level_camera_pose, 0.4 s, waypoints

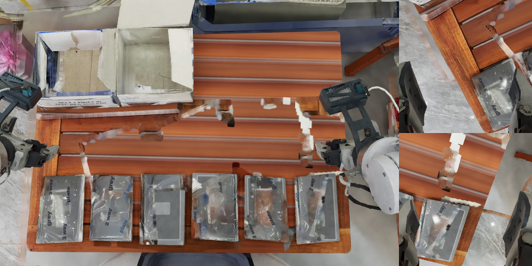R 254 860 187, -11 91 40, 96 -1 28, 85. L -296 861 190, 17 91 38, 91 0 -41, 85. Camera 988, 0 97 23, 100 0 0
R563715297489591540596499528085 L426715297517591538591500459085

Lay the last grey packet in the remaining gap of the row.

done
